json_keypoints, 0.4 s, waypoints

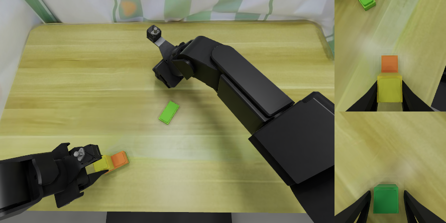R 569 25 31, 34 43 -84, 78 -63 -1, 51. L 298 161 62, 23 -47 -85, -89 -45 0, 31. Camera 290 3 473, 32 2 -95, 3 -100 -1
{"right": {"points": [528.6, -25.9, 131.4, 541.4, 47.4, 30.8, 596.3, 3.1, 30.3]}, "left": {"points": [270.3, 217.5, 164.6, 275.6, 149.9, 62.3, 321.3, 172.7, 62.3]}}

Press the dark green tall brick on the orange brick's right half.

{"right": {"points": [528.5, -25.9, 131.0, 541.0, 47.6, 30.4, 596.6, 2.6, 29.8]}, "left": {"points": [267.8, 219.0, 160.4, 277.1, 155.8, 57.1, 310.5, 172.8, 56.5]}}
